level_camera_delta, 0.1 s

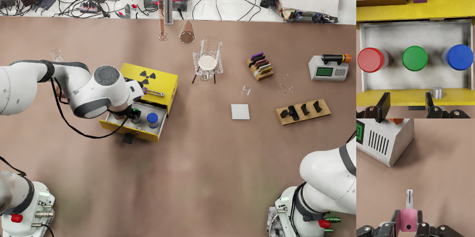R 952 1109 725, -21 90 38, 87 0 49, 25. L -184 1017 500, 1 99 11, 95 2 -30, 51. Camera 1184, 2 90 44, 100 -2 0

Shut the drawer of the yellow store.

R500500500500500500475 L495493489502496497499
